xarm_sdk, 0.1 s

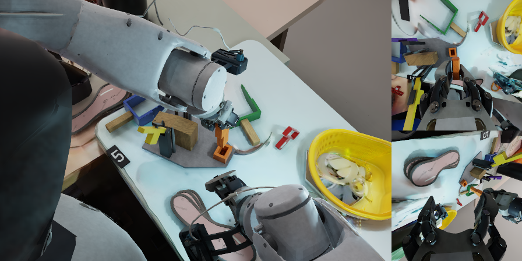R 314 -116 246, 27 50 -82, 40 72 57, 93. L 479 -15 223, 38 -10 -92, 1 -99 12, 17. Camera 16 -229 986, 46 28 -84, 52 -85 0
right.set_servo_cartesian([313.9, -115.9, 245.7, 145.5, -0.1, 151.3])
right.set_gripper_position(626)
left.set_servo_cartesian([478.9, -15.3, 223.4, 172.8, -22.3, 3.4])
left.set_gripper_position(113)

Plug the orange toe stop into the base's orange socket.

right.set_servo_cartesian([308.2, -125.3, 220.6, 152.3, -5.6, 137.4])
right.set_gripper_position(628)
left.set_servo_cartesian([489.2, -15.4, 189.1, 179.1, -28.9, 3.7])
left.set_gripper_position(0)
